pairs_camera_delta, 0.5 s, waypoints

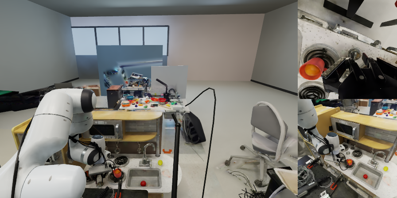R -340 566 1008, -7 96 27, -94 3 -34, 34. Camera 884, 0 -95 -30

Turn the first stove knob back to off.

position x=+3 y=+10 z=+7 rotation rx=+0.2 ry=-0.1 rz=-0.6 grip=-1
